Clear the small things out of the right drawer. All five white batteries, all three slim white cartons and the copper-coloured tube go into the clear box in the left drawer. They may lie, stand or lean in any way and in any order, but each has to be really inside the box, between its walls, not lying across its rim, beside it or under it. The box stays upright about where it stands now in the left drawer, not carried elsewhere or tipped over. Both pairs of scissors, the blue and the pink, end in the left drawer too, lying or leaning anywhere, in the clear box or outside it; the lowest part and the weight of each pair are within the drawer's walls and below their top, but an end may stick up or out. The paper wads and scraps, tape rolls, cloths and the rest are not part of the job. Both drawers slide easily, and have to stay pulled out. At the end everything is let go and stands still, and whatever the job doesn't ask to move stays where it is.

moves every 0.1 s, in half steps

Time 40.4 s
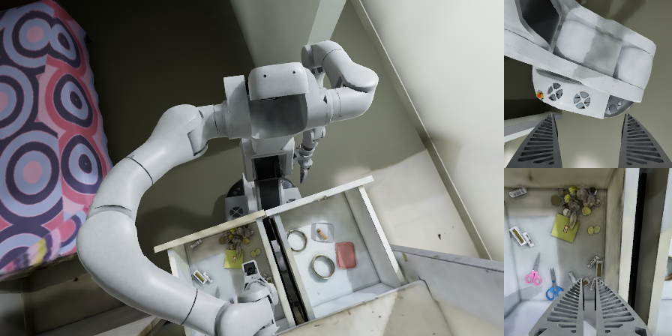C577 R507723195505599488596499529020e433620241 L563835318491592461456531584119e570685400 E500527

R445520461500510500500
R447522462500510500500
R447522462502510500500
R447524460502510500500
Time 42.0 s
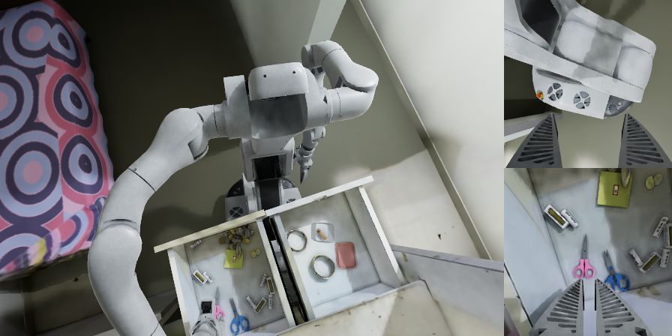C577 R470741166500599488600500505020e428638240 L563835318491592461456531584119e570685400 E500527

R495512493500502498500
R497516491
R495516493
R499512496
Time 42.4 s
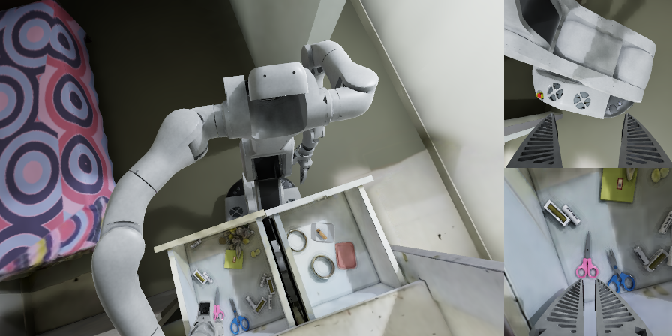C577 R468744165501599488600499503020e429640239 L563835318491592461456531584119e570685400 E500527

R501508496
R503508496
R502508498500500500500
R500506498
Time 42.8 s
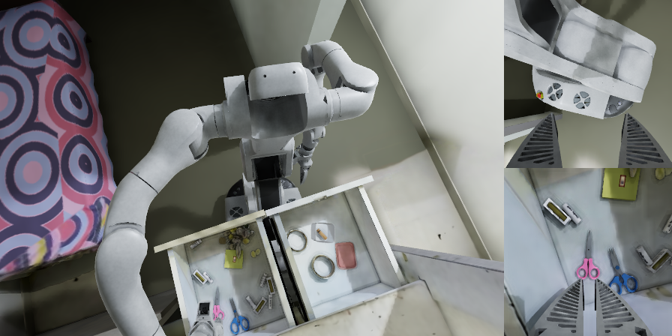C577 R467746164501599489600500503020e430641239 L563835318491592461456531584119e570685400 E500527

R501506496
R503504496
R504500499
R504496499
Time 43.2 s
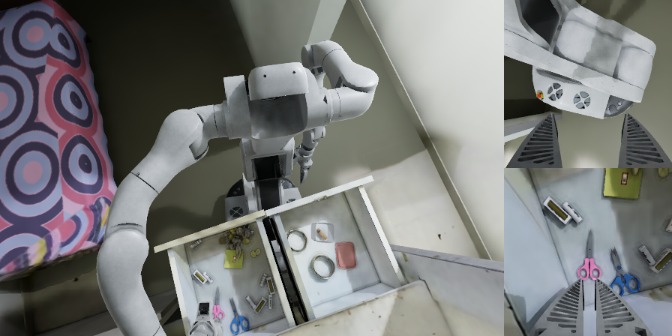C577 R467747164501599488600500503020e430642239 L563835318491592461456531584119e570685400 E500527

R504496499
R504496499
hold
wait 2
R500516498494502499540
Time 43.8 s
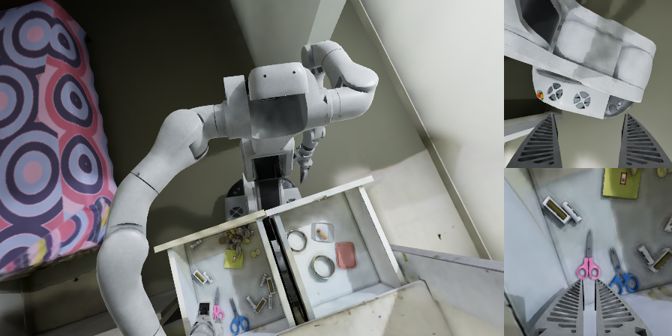C577 R467747164501599488600500503028e429642239 L563835318491592461456531584119e570685400 E500527

R500532498488502500540
R499538496488502500531
R497540495492502501513
R494542497496502499506
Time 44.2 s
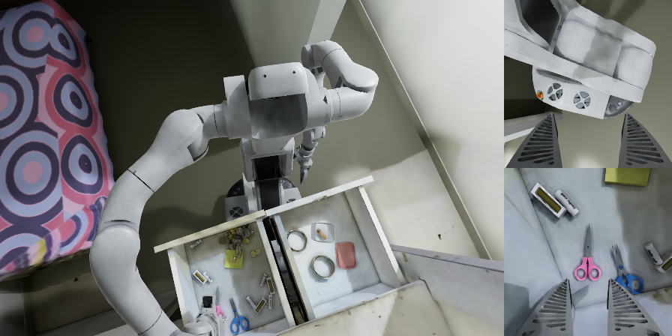C577 R468753162501598481600500503067e425643241 L563835318491592461456531584119e570685400 E500527

R496538499
R494530499
R494526497
R494522497
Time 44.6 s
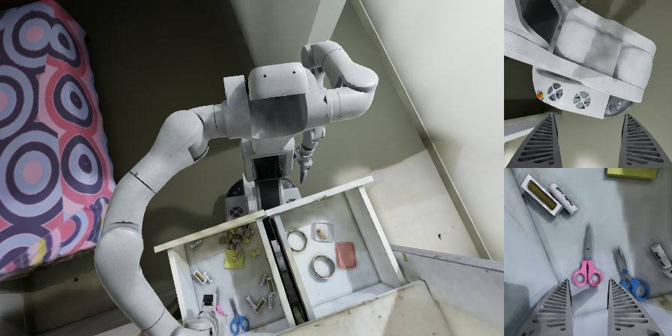C577 R468758162502598480600499503067e425646241 L563835318491592461456531584119e570685400 E500527

R496520497
R496516497
R496516497
R494516497
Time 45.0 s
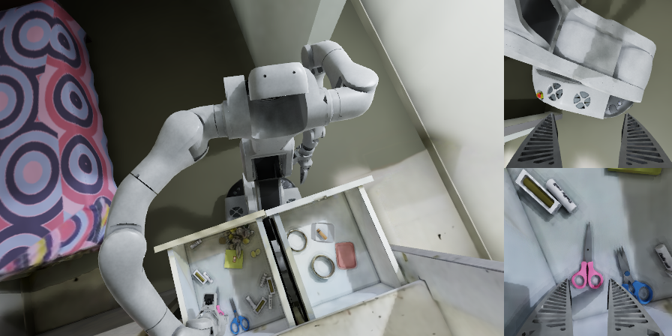C577 R468762161501598480600499503067e426648241 L563835318491592461456531584119e570685400 E500527

R494516497
R496512497
R496508499
R496504499
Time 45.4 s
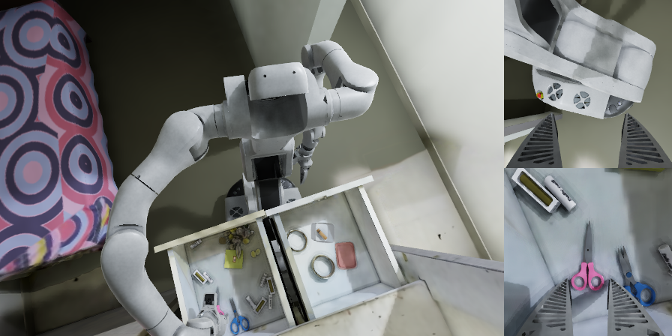C577 R468763161501598480600499503067e427649240 L563835318491592461456531584119e570685400 E500527

R496504499
R496504499
R496504499
R496502499
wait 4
R500500500500500500460
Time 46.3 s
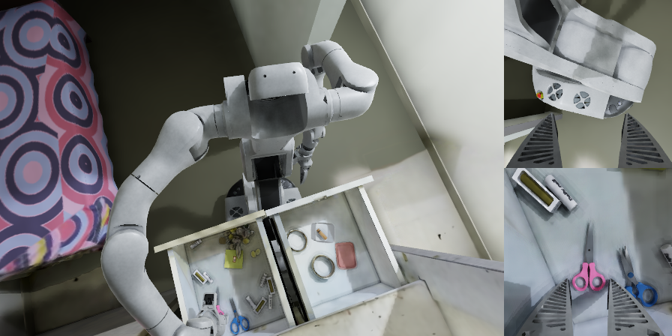C577 R467763161501598480600499502061e427649240 L563835318491592461456531584119e570685400 E500527

R500500500500500500460
R500500500500500500460
R500500500500500500460
R500500500500500500460
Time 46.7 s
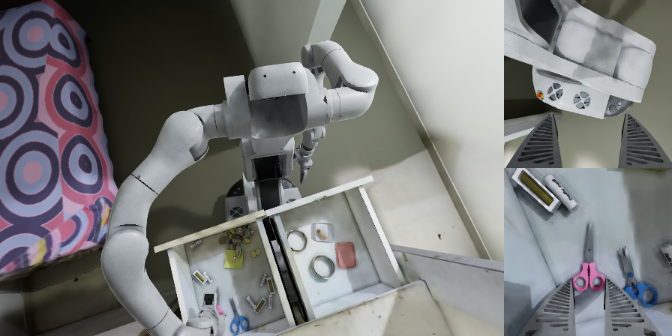C577 R467763161501598480600499502055e426648241 L563835318491592461456531584119e570685400 E500527

R506454511
R513410522500504500490
R542392529499510496490
R564396532497514493490
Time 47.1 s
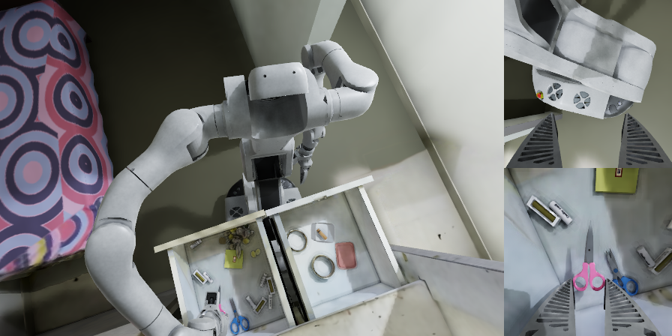C577 R472749167500598481600499498055e423641242 L563835318491592461456531584119e570685400 E500527

R574400534497516493490
R576400532497516493490e495468505
R548438517499508496490e500484502
R515480506
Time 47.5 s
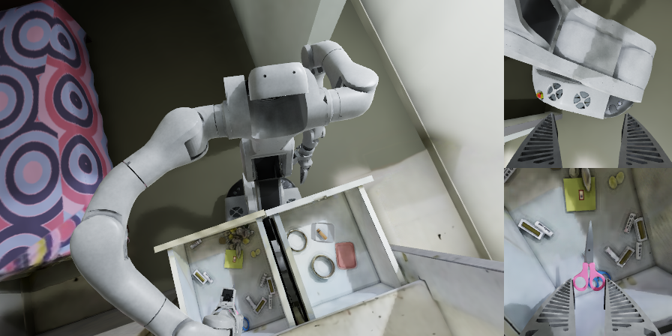C577 R483735171502598480599496490055e422636244 L563835318491592461456531584119e570685400 E500527

R502494502
R502496502
R503496505
R503496505
R502498502
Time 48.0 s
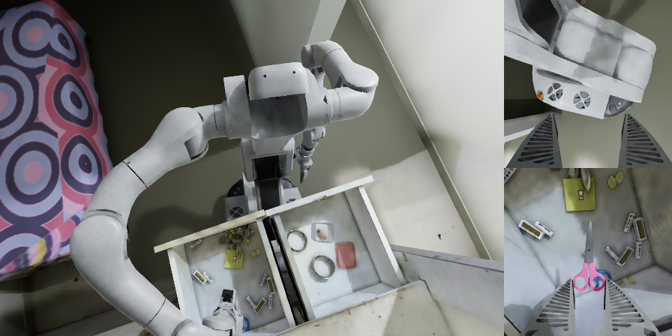C577 R483734171502598480599496489055e422636244 L563835318491592461456531584119e570685400 E500527

hold
hold
R526468514498508498490
R552438528499514496490
